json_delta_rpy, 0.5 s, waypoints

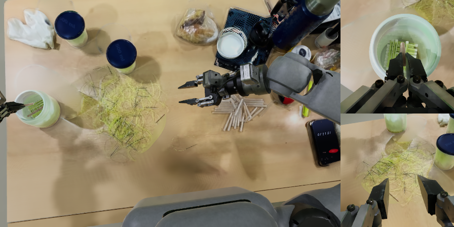R 356 -18 214, 7 83 -56, 100 -9 0, 41. L 398 476 150, 25 -43 -87, -87 -50 0, 6. Camera 166 41 1046, 17 -2 -99, -13 -99 0

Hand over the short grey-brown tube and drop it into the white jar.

{"right": {"position": {"x": -0.2, "y": 0.2, "z": 0.1}, "grip": 0.47}, "left": {"position": {"x": 4.7, "y": -11.4, "z": -29.5}, "rotation": {"roll": 2.1, "pitch": 1.3, "yaw": -1.6}, "grip": 0.00}}
